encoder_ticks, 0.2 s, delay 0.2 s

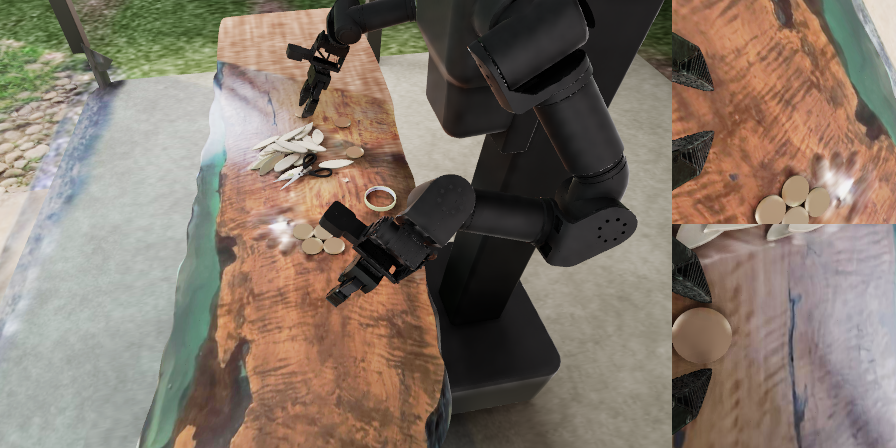R joints 31 -37 -21 -96 -27 45 19, 260 -532 7, 43 0 -90, 0 -100 0, 64. L joints 31 20 4 -138 -33 59 -60, 279 252 113, 37 -31 -88, -64 -77 0, 40. Camera 371 778 917, -11 -65 -75, -99 17 0
2395,1632,1807,957,1741,2561,2266,64,2403,2272,2089,475,1671,2715,1360,40

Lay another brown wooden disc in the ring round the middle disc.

2391,1634,1812,967,1744,2553,2269,64,2403,2272,2089,475,1671,2715,1360,40
